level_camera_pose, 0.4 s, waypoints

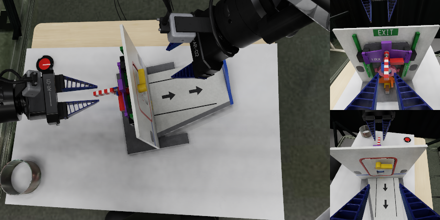R -61 580 229, -75 65 -13, -17 0 99, 61. L -245 629 179, 93 34 17, 17 1 -99, 32. Camera 856, -13 97 21, 99 13 0
R485645307425565487483500599061 L439657295593534517517501401032

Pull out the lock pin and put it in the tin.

R485645307425565487483501599060 L439657295593534516517501401022
